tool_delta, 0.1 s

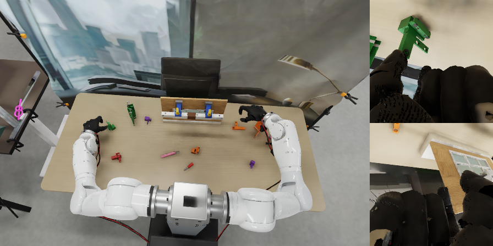R 334 1031 646, -69 72 -1, -5 -6 -100, 28, tips -24 -132 204, -18 -165 198, -21 -125 110, -6 -125 109, 8 -117 98. L -474 1175 665, 54 72 45, -63 -1 78, 32, tips -18 123 206, -6 163 200, -19 123 108, -9 124 93, 8 116 92. Camera 1262, 2 86 50, 100 -2 0

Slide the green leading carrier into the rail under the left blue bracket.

R500500500500500500503t500500500i501501500l500500500 L501501504501498499503t500500500i500500500
